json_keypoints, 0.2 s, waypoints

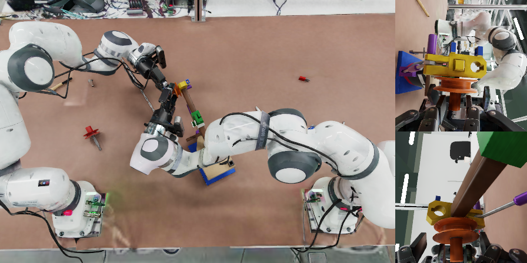R 397 114 210, 95 -32 -6, -8 -5 -100, 74. L 396 134 208, -75 -66 -2, 1 -4 100, 28. Camera -85 18 1042, 34 0 -94, -1 -100 -1
{"right": {"points": [283.3, 152.4, 216.3, 400.4, 116.4, 256.4, 393.3, 111.9, 162.6]}, "left": {"points": [486.0, 213.5, 210.2, 396.2, 133.3, 232.2, 395.8, 135.1, 184.0]}}

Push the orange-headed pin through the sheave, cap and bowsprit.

{"right": {"points": [269.8, 157.2, 217.2, 386.8, 120.5, 256.8, 379.4, 116.0, 163.5]}, "left": {"points": [480.6, 226.1, 208.0, 390.7, 145.9, 229.2, 390.4, 147.8, 181.7]}}
